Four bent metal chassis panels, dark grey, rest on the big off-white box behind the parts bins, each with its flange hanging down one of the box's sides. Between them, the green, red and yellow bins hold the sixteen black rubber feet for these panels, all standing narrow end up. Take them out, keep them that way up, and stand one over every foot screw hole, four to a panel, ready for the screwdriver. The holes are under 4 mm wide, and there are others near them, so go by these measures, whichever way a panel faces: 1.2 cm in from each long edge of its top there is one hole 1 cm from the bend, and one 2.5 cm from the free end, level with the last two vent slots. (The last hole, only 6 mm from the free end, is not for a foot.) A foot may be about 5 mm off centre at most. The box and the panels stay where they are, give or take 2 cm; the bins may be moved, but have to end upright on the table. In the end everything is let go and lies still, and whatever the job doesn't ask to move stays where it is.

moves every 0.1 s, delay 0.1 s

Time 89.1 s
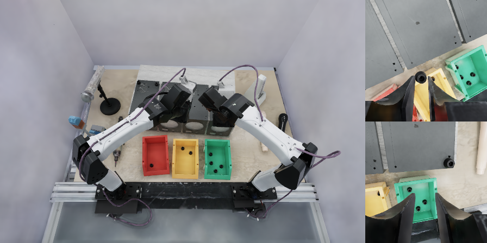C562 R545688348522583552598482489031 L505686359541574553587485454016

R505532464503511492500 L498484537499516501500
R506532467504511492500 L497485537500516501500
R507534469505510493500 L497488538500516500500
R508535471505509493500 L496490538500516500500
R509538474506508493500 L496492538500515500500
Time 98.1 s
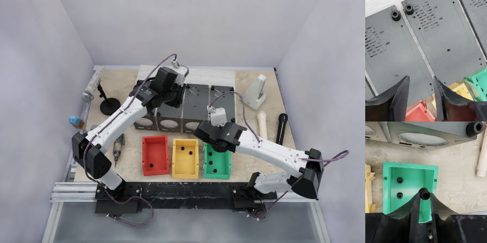C562 R544699336518577562595471507016 L496680373539568562587494452033

R487465531504485504500 L497511482504483502500
R485467534504484504500 L497514480504483502500
R484470536504483504500 L497516479504481502500
R483469544504482505500 L498523472504479504500
R480470549505482505500 L501525468504479504500
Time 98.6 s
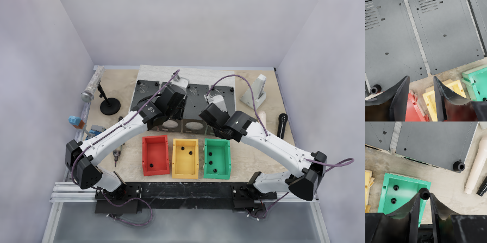C562 R544691347509577563593470523016 L497683361528565570594497465033

R477473550505480505500 L500528470504479504500
R475476551505480505500 L497532472504479505500
R475477552506480506500 L496535473503479506500
R474477553507480507500 L496538474503480507500
R473478554507480507500 L497545477503481509500
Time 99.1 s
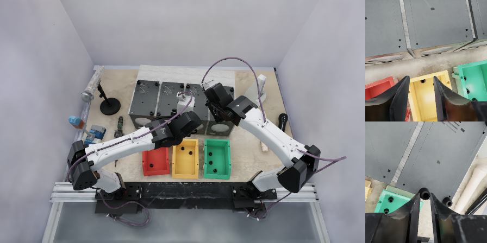C562 R541688362498579561587471540016 L503689347518562576598497479033

R473477555508480507500 L496553479502482511500
R472478555508480507500 L494557483502484511500
R473479554508480507500 L492556486503484511500
R474479554508481507500 L489556492504485510500
R475480554508481508500 L488556497504487510500
